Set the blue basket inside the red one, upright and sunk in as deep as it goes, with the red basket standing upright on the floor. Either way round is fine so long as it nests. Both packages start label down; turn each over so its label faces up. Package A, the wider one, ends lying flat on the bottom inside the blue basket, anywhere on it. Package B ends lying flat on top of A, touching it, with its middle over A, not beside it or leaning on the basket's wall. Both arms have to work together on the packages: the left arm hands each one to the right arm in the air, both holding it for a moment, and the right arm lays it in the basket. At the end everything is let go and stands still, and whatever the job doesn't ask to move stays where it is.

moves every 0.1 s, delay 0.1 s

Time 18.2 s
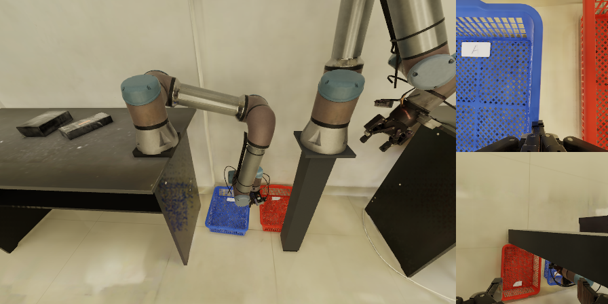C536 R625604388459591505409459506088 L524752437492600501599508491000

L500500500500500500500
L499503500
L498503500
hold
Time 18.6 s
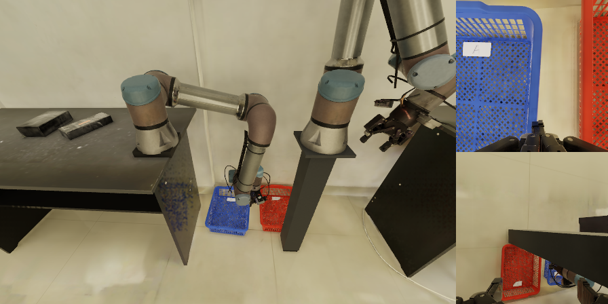C536 R625604388459591505409459506088 L525752437492600501599508491000

hold
hold
L495501500500504500540
L491502501500507500540
L492502501500507500540
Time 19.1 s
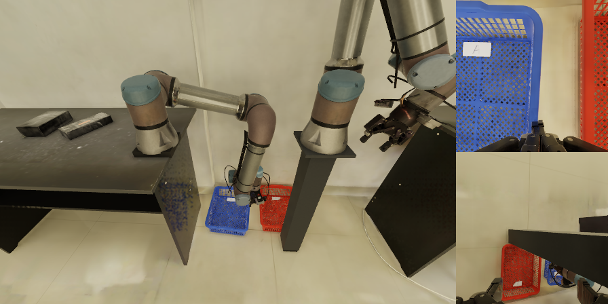C536 R625604388459591505409459506088 L524752437492600501599508489007

L492502501500505500540
L495505501500503500535
L497509500500502500521
L498514500500501500509
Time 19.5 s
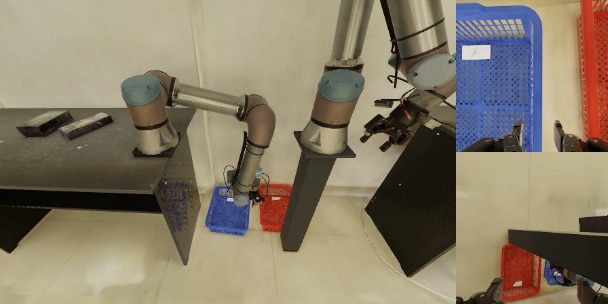C536 R625604388459591505409459506088 L522753437492600501599508485040

L500518500500500500509
L499520500
L499520500
L499519500
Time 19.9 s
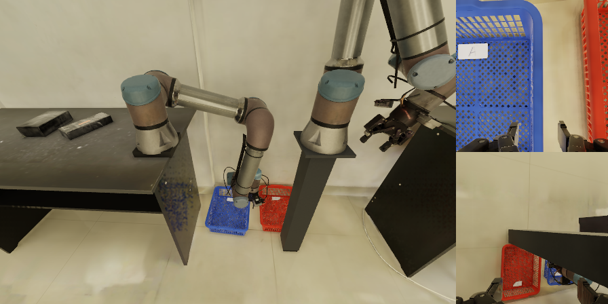C536 R625604388459591505409459506088 L523757437493600501599508485049

L499517500
L499516500
L500514500
L500513500
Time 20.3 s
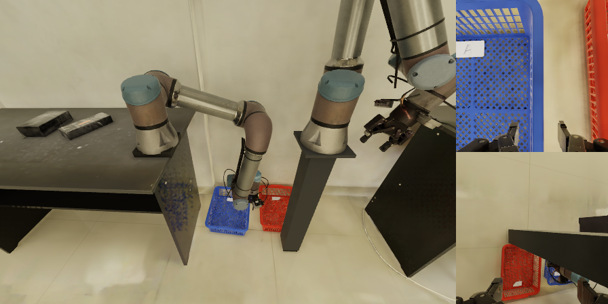C536 R625604388459591505409459506088 L522761437492600501599508485049

L500512500
L500509500
L499506500
L499503500
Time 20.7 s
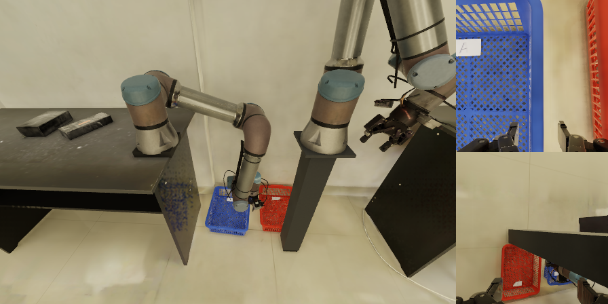C536 R625604388459591505409459506088 L523764437492600501599508485049

L499501500500500500460
L499501500500500500460
L500500500500500500460
L500500500
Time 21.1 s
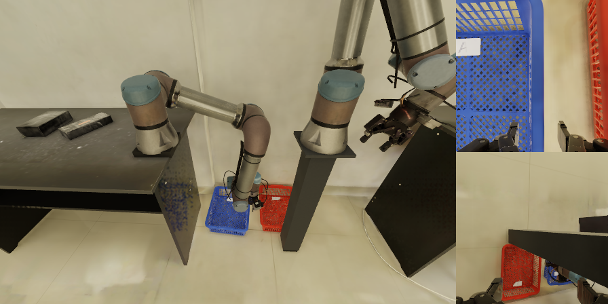C536 R625604388459591505409459506088 L522764437492600501599508485027

L500500500500500500465
L500500500500500500480
L500500500500500500484
L500500500500500500485
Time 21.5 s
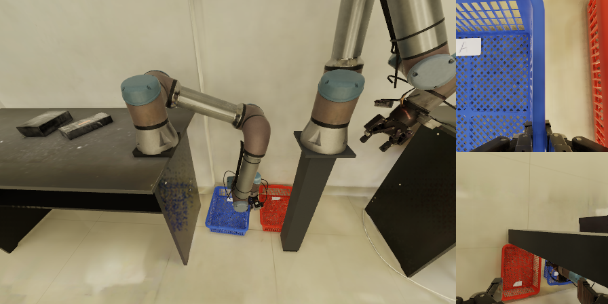C536 R625604388459591505409459506088 L522764437492600501599508485015

L500500500500500500485
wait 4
L500497500
L501495500
L501489499
L503483498
L504482498
L503485498
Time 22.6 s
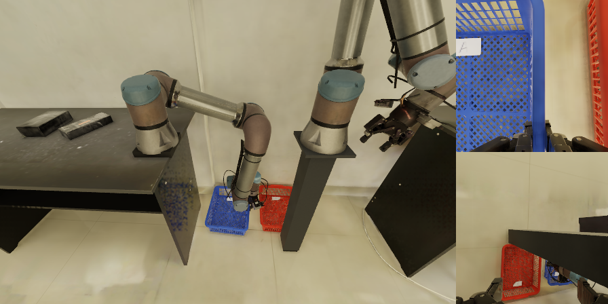C536 R625604388459591505409459506088 L522762437492600501599508485015

L503490498
L502494499
L502496499
L502498499
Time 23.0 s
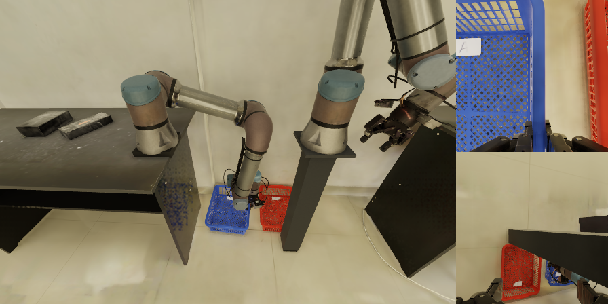C536 R625604388459591505409459506088 L522760437492600501599508485015

L502498500
L502499500
hold
hold
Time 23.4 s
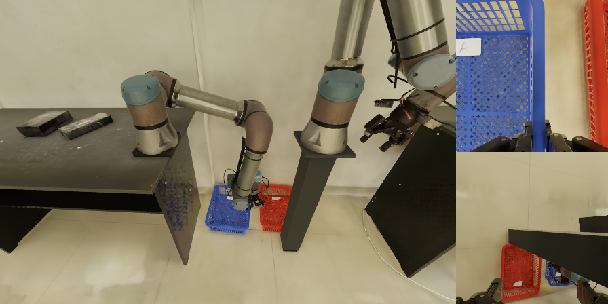C536 R625604388459591505409459506088 L523759437492600501599508485015

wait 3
L502495500
L505490500500501500490
L508485500
L509481499500502500490
L510479499
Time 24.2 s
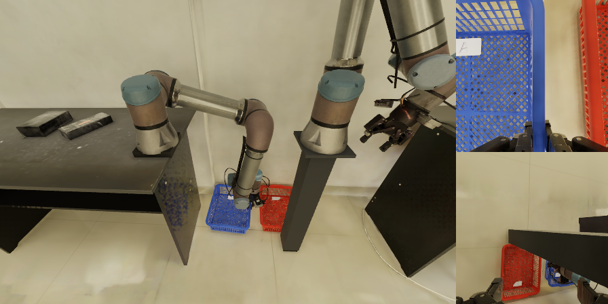C536 R625604388459591505409459506088 L524757437493600501599507485015

L509482499
L509482500
L509482501
L510481501500499500490
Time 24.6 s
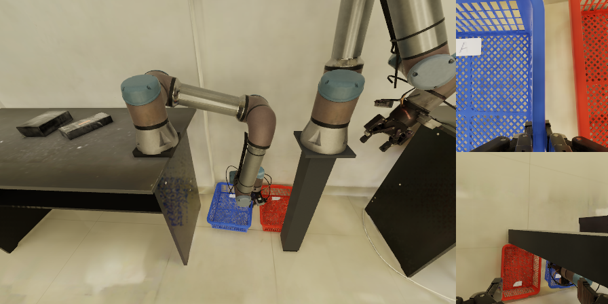C536 R625604388459591505409459506088 L527751436493600501598507484015

L510480502
L509479503500495500490
L507478504500493500490
L505481504500492501490
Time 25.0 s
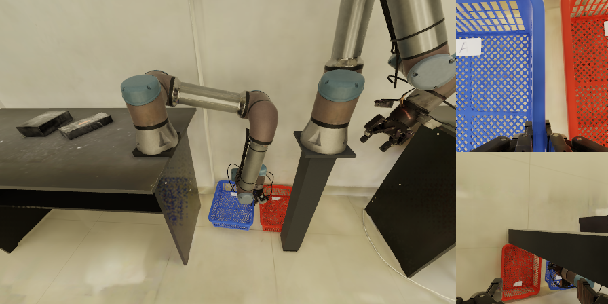C536 R625604388459591505409459506088 L530747437493600501599507486015

L502481506500489501490
L500480507500487501490
L499480508500485500490
L496479509500482500490
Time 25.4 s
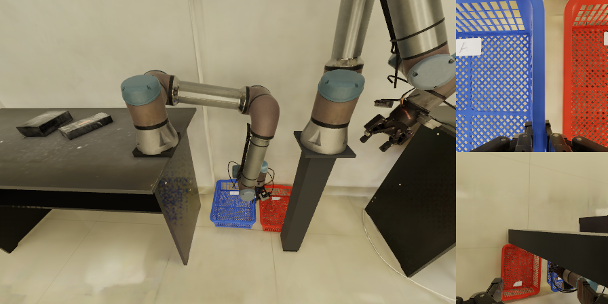C536 R625604388459591505409459506088 L530742438492600500600508496015

L494479510500480500490
L494482509500481500490
L493483510500478500490
L491484510500476500490
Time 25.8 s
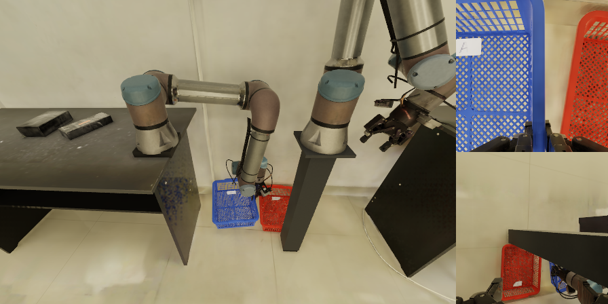C536 R625604388459591505409459506088 L529738440492600499599508510015

L490485511500473500490
L488486511500471500490
L488488511500469500490
L487490510500468500490
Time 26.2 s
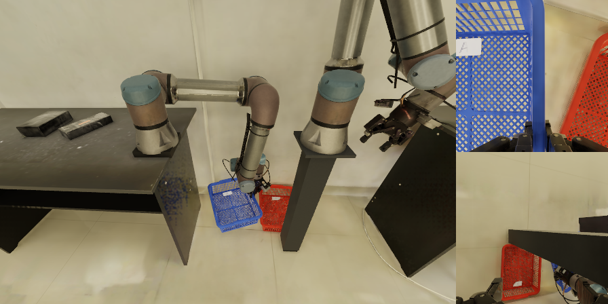C536 R625604388459591505409459506088 L527734443493600498594508532015

L487492509500467500490
L486494509500467500490
L485495508500467500490
L484496508500467500490
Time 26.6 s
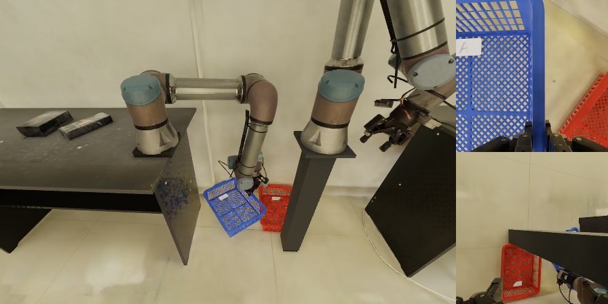C536 R625604388459591505409459506088 L524733445494600496582508557015

L483497508500468500490
L482498507500468500490
L481499507500468500490
L480500507500467500490
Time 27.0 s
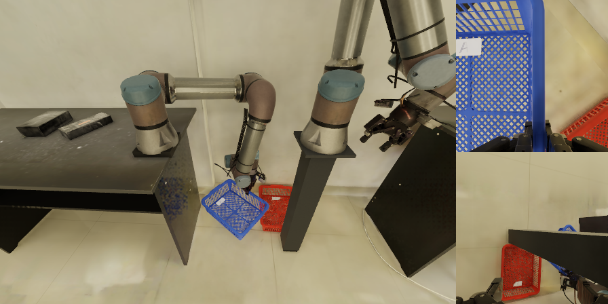C536 R625604388459591505409459506088 L520732447495600494562507578015

L479501506500467500490
L478501506500467500490
L478501505500467500490
L478501505500467500490
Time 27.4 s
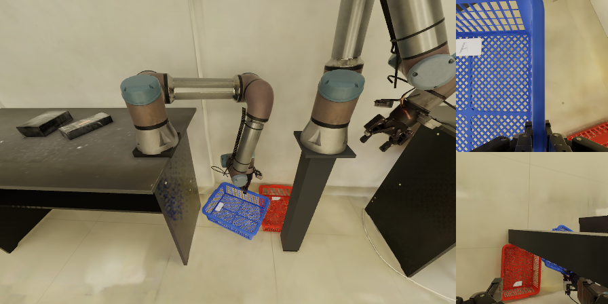C536 R625604388459591505409459506088 L516732448497600493541507591015

L478501504500468500490
L478501504500468500490
L479501503500468500490
L479501503499467501490
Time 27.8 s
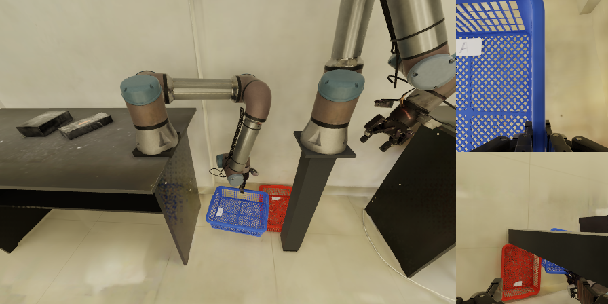C536 R625604388459591505409459506088 L511732449499600493512507599015

L480501503499467501490
L481501502499467501490
L482501502500467500490
L484501501500467500490
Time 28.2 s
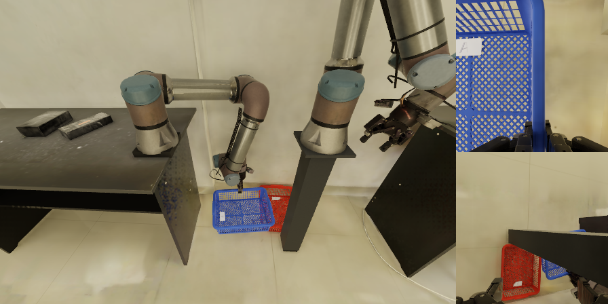C536 R625604388459591505409459506088 L507732450501600492488508599015

L485501501500467500490
L486501500500468500490
L487501500500468500490
L487501499500468500490
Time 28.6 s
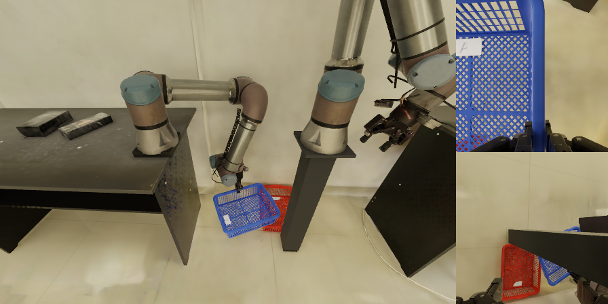C536 R625604388459591505409459506088 L504732450503600493462507592015

L488501498500467500490
L489501498500467500490
L490501498500467500490
L490501497500467501490
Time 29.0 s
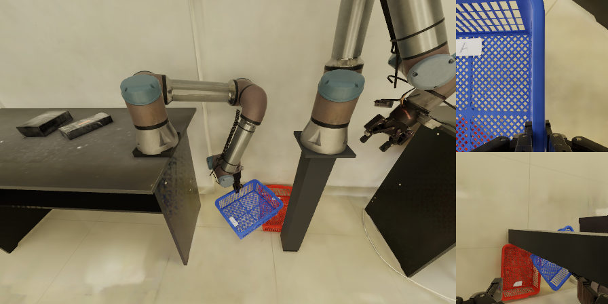C536 R625604388459591505409459506088 L502732450505600494439508579015

L491501497500468501490
L491501496500469501490
L493501497500476500490
L493501497500477500490
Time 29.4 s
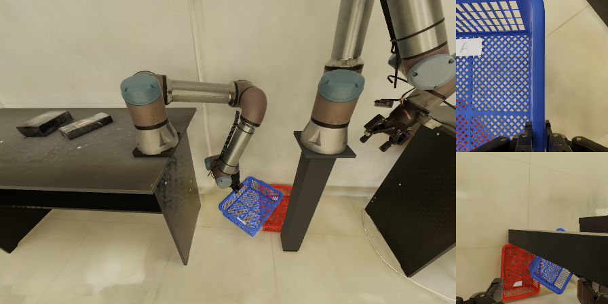C536 R625604388459591505409459506088 L500732449506600496419507558015

L494502497500479500490
L494502497500480500490
L495502497500480500490
L495502497500481500490
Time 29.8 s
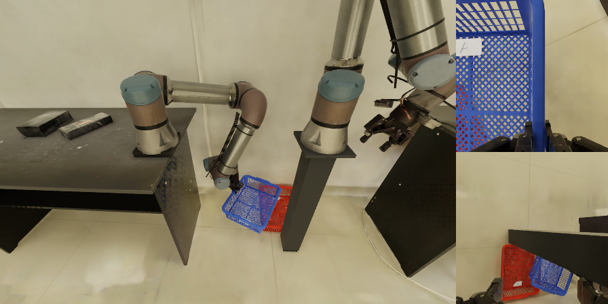C536 R625604388459591505409459506088 L499732448507600497411507545015

L495502497500481500490
L495502497500483500490
L495502497500484500490
L495503498500484500490
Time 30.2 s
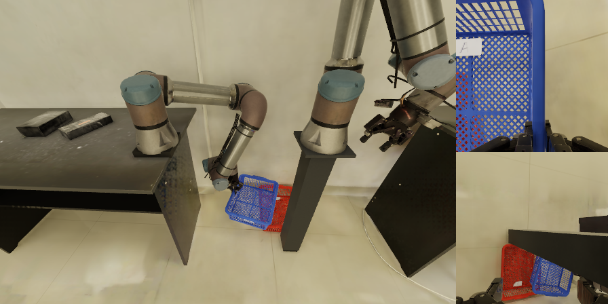C536 R625604388459591505409459506088 L499732448507600498405508531015

L495503498500484500490
L496503498500484500490
L496503497500484500490
L496503497500485500490
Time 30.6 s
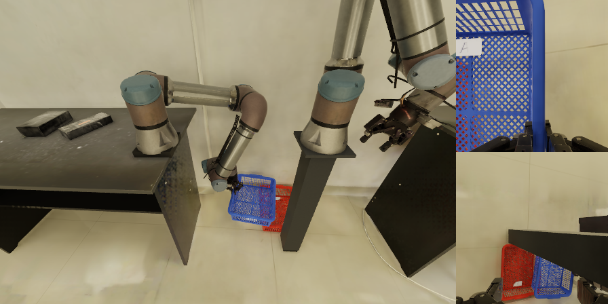C536 R625604388459591505409459506088 L498733447508600499402508519015

L497503498500488501490
L497502498500492501490
L498502499500495501490
L498501499
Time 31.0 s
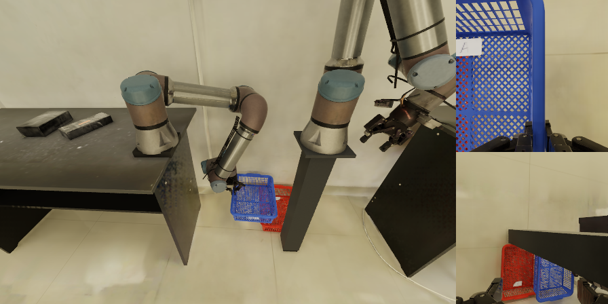C536 R625604388459591505409459506088 L498733447508600500401508509015

L498501500
L498501500
L498501500
hold
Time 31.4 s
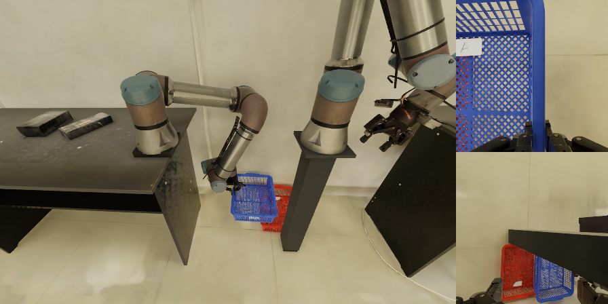C536 R625604388459591505409459506088 L497734447507600500401507508015

hold
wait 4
R500502494500501501500 L506499501
R500504489499501502500 L512499501499500499490
R500506483499502503500 L518499502
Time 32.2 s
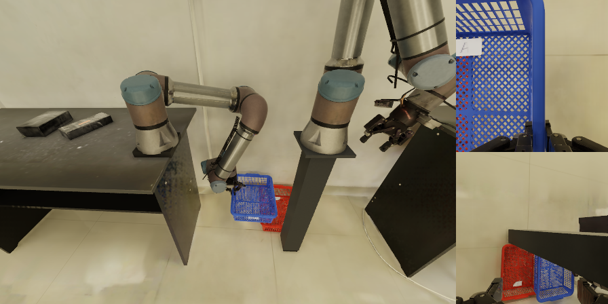C536 R625605388459591505409459507088 L497734447507600500401507508015

R500508479499502504500 L524499502
R500509477499502504500 L525499502500500498490
R500509478499502504500 L525499502
R500509478498502504500 L525499501
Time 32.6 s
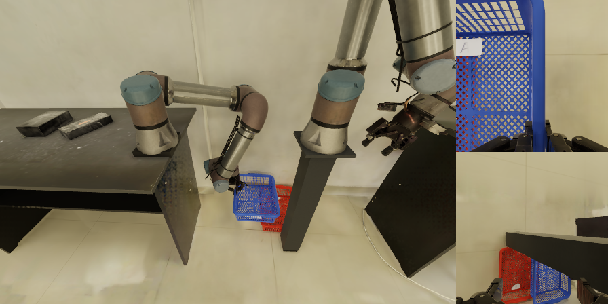C536 R625607383456590505411456508088 L502734448508600499401508508015

R499510478498502504500 L526499501
R498510478498502504500 L526499501
R498510477498502504500 L527499501
R497510477498502503500 L527499501499500499490
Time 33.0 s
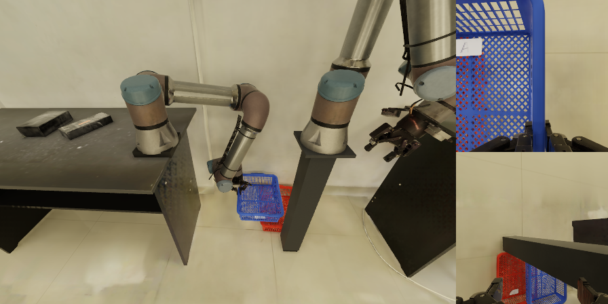C536 R625609378453588505412453511088 L508734448508600499401509508015

R497510477498502503500 L527499501
R498509481499501503500 L523499500
R497509481499501503500 L522498500
R497509481499502503500 L522498499
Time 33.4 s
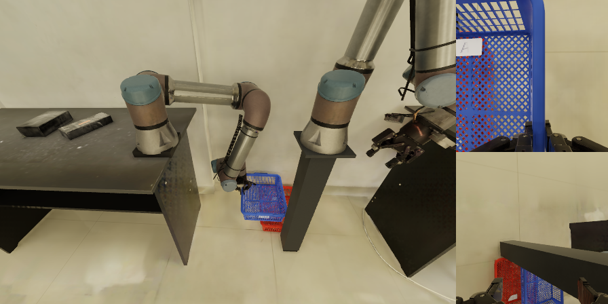C536 R624611372451587504414451513088 L514734448509600499401509508015

R496510480499502503500 L523498499
R495510479498502503500 L524499499
R495511478498502503500 L524499499
R495510479498502503500 L523499499
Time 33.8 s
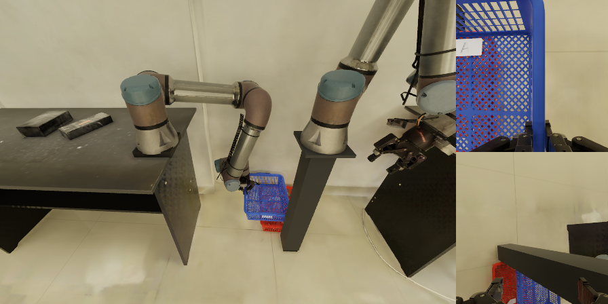C536 R623614368449586504415449514088 L518734448509600498401509508015

R494511479498502503500 L522499499
R493511479498502503500 L521499499
R492511479498502503500 L521499499
R492511479498502503500 L520499499
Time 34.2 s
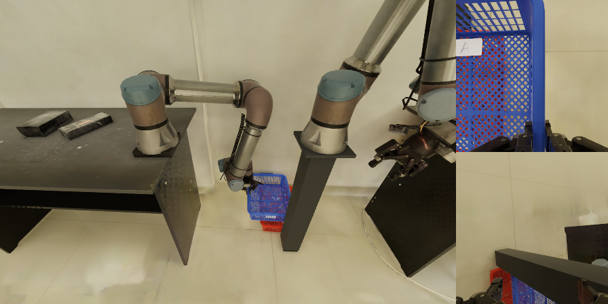C536 R621616363447585504417447517088 L523734448509600498401509508015

R492511479498502503500 L520499499
R492510480499502503500 L519499499
R491510481499502503500 L520499499
R489511481498502503500 L522499499
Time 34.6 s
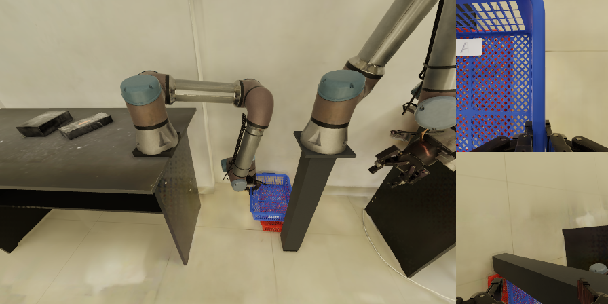C536 R620619358445583504419445519088 L527734448509600498401509508015

R488511481498502503500 L524499498
R487511481498502503500 L525499498
R489509485498502503500 L522499498
R488509485498502503500 L522499499
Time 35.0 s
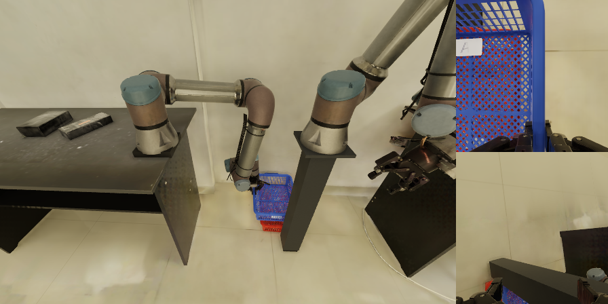C536 R617621354443582503420443521088 L532734447509600498401509508015

R487509486498502503500 L523500499500501500490
R486509485498502503500 L524500499
R485510484498502503500 L526500498
R486508487499502503500 L522500498
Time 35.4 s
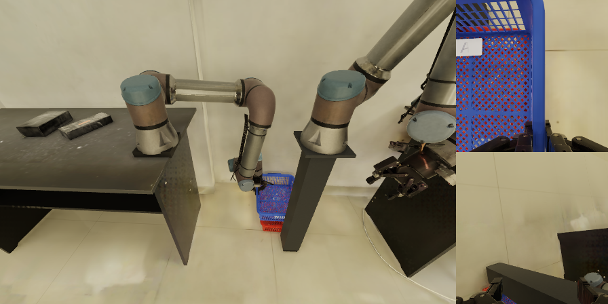C536 R614623350441581503422442523088 L537734447509600498401509509015

R485508487499502503500 L520504499
R485508488499502503500 L518508499
R484509487498502503500 L513513499
R482509487498502503500 L508519499
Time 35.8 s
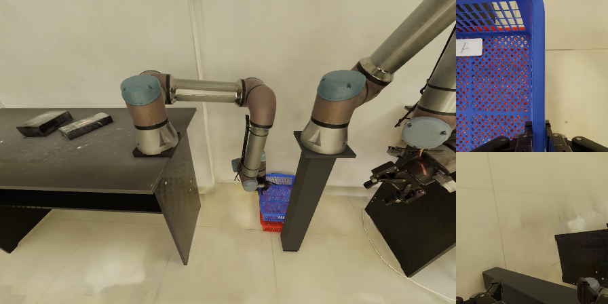C536 R610625347439579503424440525088 L542735447509600498401509509015

R481509487498502503500 L504522499
R481509487498502503500 L502524499
R481509487498503503500 L501524499
R481509487498503503500 L501525499
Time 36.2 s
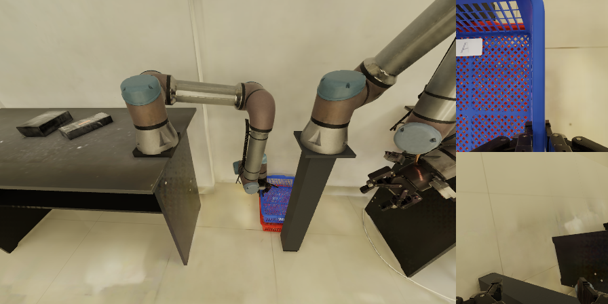C536 R606627344437578503426439528088 L543741447509600498401509509015

R481509487498503503500 L500525499
R480509486498502503500 L500525499
R484507489498502503500 L500520499
R484507489498502503500 L500519499
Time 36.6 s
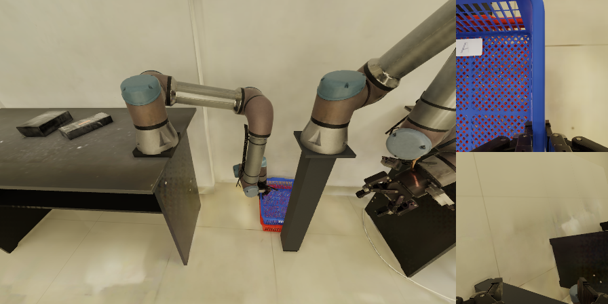C536 R602630341435576503428438530088 L543747447509600498401509509015

R484507489498502503500 L500518500
R483507489498502503500 L500518500
R482508488498502503500 L500517500
R481508488498502503500 L500515500
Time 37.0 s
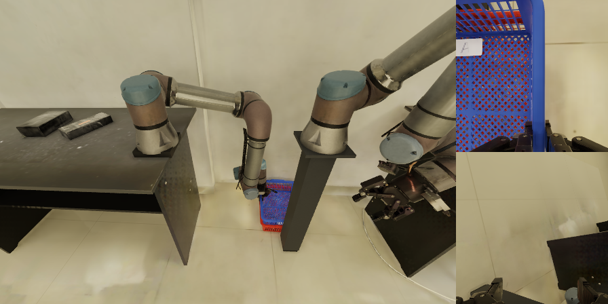C536 R598631338434575503430436532088 L543751447509600498401509509015

R480509487498502503500 L500514500500501500490
R481508488498502503500 L500512500
R483507489498502503500 L500509500
R486506491499502502500 L500506500
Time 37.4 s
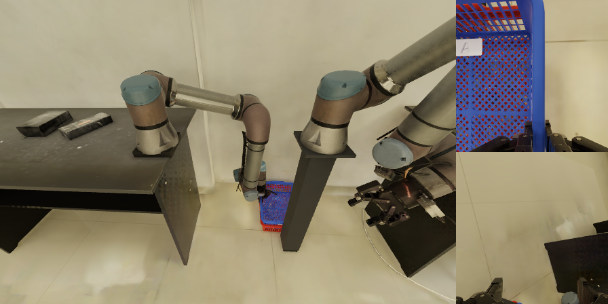C536 R593633335432573503432435535088 L543754447509600498401509510015

R485506490499502502500 L500503499500500500535
R484507490499502502500 L500502499500500500535
R483507489498502503500 L500501499500500500535
R481508488498502503500 L500500499500500500535
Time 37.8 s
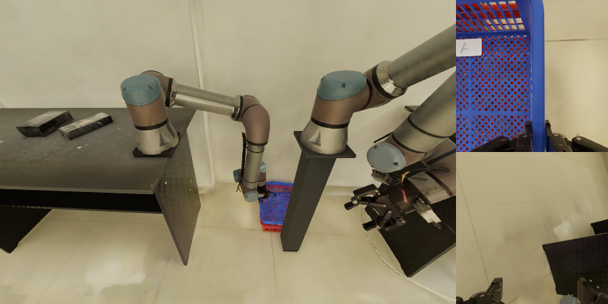C536 R590635333431572503434435536088 L543755447509600498401509510025

R481508488498502503500 L500500500500500500524
R481508488498503503500 L499493500500500500510
R480508488498503503500 L499487500
R480508488498503503500 L499482500
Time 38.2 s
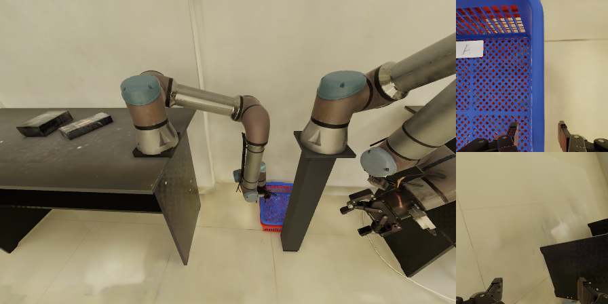C536 R585637330429570503436434539088 L543755447509600498401509510050

R480508488497503504500 L501477500
R479508488497502504500 L501475500
R479508488497502504500 L501474500
R479508487498502503500 L501474500
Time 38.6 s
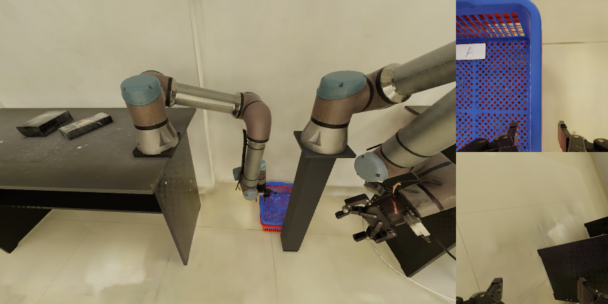C536 R580638327427568503439433542088 L542750447509600498401509510050

R479508487498502503500 L500474500
R484507490498502502500 L501478500
R484507490498502503500 L501479499500500499534
R485507491498502503500 L501480498500500499534
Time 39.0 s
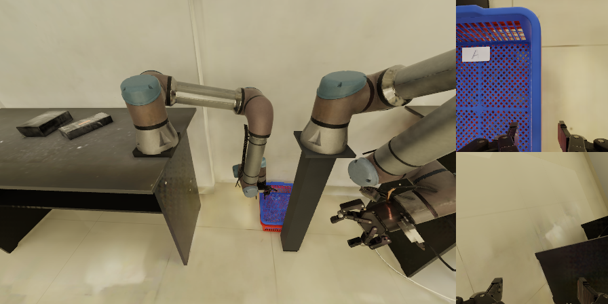C536 R576640325426567504441432544088 L542744447509600498401509510050

R484506491498502503500 L501480497500500499534
R485506491498502502500 L501481496500500500533
R485506492499502502500 L502482496500500500519
R486505493 L502483497500500500505
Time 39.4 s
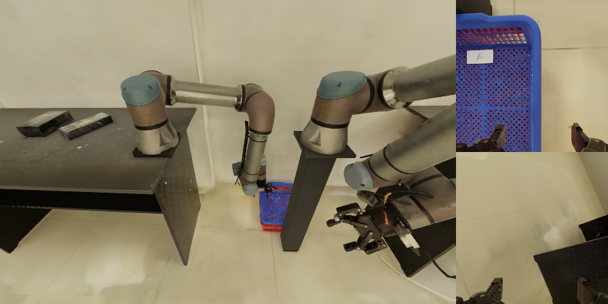C536 R572642322424565504443431546088 L542740446509600498401509510084

R487505493499501502500 L502484497
R489504494 L502485498
R491504495 L501488498
R494503496 L501489498
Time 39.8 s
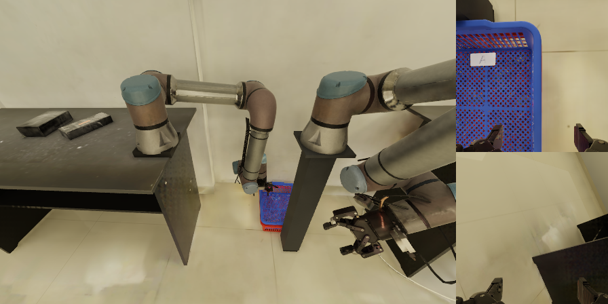C536 R569643321423564504445431547088 L542737445509600498401509510083

R496502498 L501490498
R498501499 L502490498
L502491498
L502491499
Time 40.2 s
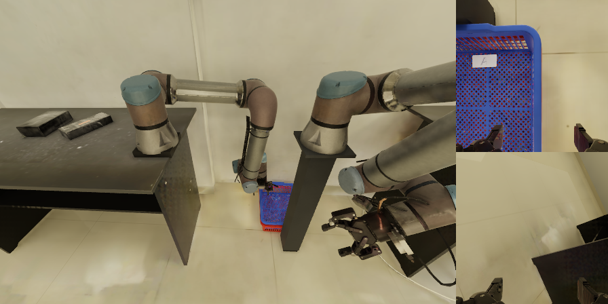C536 R569643320423564504445431547088 L542735444509600498401509510083

L502492499
L502492499
L502493499
L502493499
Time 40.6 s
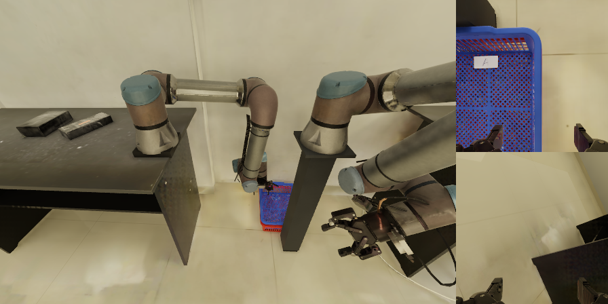C536 R569643320423564504445431547088 L542733444509600498401509510083

L501494499
L501494499
L501494500
L502494500
